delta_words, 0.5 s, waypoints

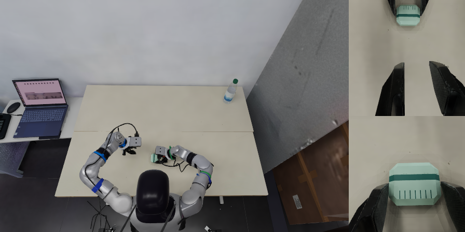R -84 1129 395, -76 65 -1, 0 2 100, 53. L -191 997 389, 42 91 -1, 2 -2 -100, 25. Camera 1150, 2 85 52, 100 -2 0

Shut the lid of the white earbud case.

R left 2 down 8 away 3 tipaway 1 tipright 5 close 41 L close 1
